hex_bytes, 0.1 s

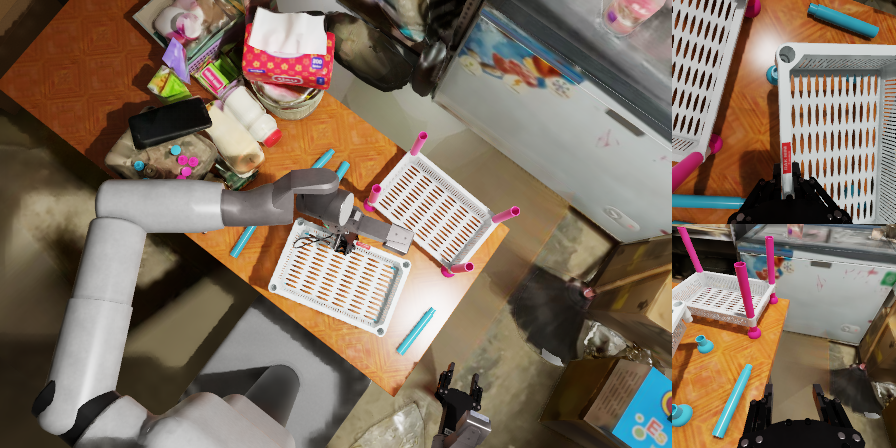R 266 1020 -179, 35 50 79, 91 0 -41, 47. L 36 1030 102, 20 96 -21, -37 -12 -92, 12. Camera 1150, 0 99 14, 100 0 0

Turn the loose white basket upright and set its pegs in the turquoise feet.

80080080080080080054D7C17C890A7E57FA7F8FFF
